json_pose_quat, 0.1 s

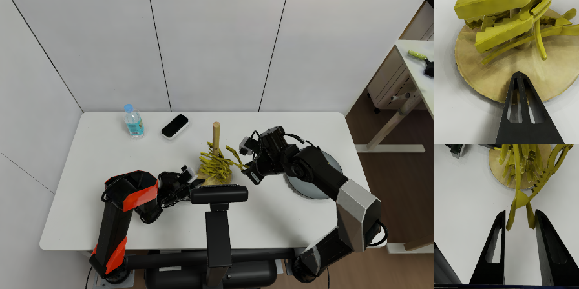R 242 -111 198, 31 53 -79, 83 -55 -5, 23. L 285 37 15, 54 -76 -37, -82 -57 -2, 0. Camera -151 5 953, 54 -2 -84, -1 -100 2
{"right": {"position": [0.242, -0.111, 0.198], "rotation": [0.171, -0.838, -0.440, -0.274], "gripper": 0.023}, "left": {"position": [0.285, 0.037, 0.015], "rotation": [0.252, 0.733, -0.387, 0.500], "gripper": 0.000}}

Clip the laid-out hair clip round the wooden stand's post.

{"right": {"position": [0.246, -0.105, 0.202], "rotation": [0.175, -0.834, -0.439, -0.286], "gripper": 0.000}, "left": {"position": [0.279, 0.043, -0.004], "rotation": [0.246, 0.751, -0.391, 0.471]}}
